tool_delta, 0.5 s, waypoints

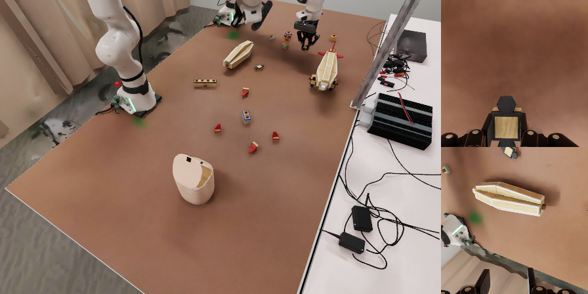R 55 498 1116, -19 74 65, -51 49 -71, 44. L 495 792 1392, 3 100 -1, -77 3 64, 31. Camera 848, -3 78 62, 100 3 0

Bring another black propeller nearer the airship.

R500500500501499501501 L647520458496500418469
